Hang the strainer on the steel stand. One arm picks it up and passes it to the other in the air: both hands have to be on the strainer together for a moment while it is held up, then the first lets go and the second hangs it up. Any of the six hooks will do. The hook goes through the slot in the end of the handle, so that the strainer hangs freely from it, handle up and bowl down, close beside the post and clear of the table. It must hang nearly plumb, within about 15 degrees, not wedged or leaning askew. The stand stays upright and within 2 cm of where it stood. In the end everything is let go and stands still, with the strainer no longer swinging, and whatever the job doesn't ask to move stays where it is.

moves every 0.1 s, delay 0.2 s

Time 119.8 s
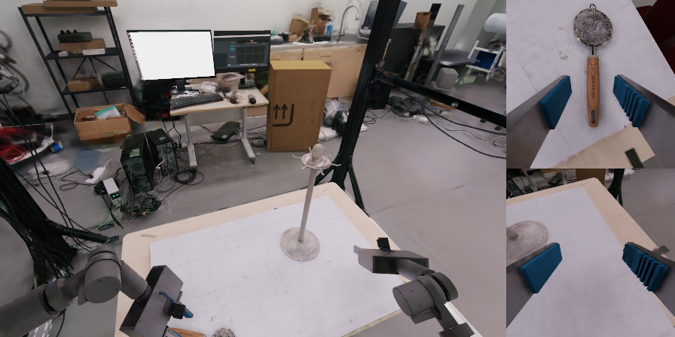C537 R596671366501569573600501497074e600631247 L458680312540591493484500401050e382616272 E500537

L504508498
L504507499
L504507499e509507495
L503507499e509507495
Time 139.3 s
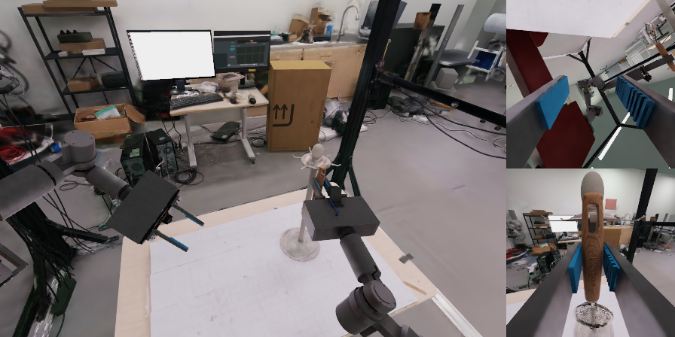C537 R546606376489501599599499511022e590630253 L468616336586540467549455574055e386577301 E500537

R499504501
R500503501
R500503500
R500503500
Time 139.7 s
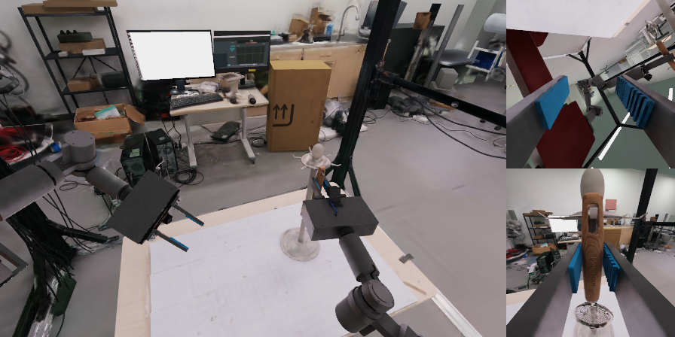C537 R546606377489501599599499511022e590629253 L468616336586540467549455574055e386577301 E500537

R500503500
R500502500500500499534
R500501500500500499534
R500501500500500500520
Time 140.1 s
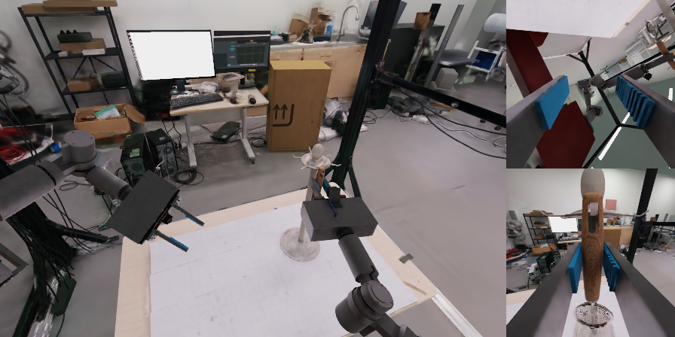C537 R546607377489501599599499511029e590630253 L468616336586540467549455574055e386577301 E500537

hold
hold
hold
hold
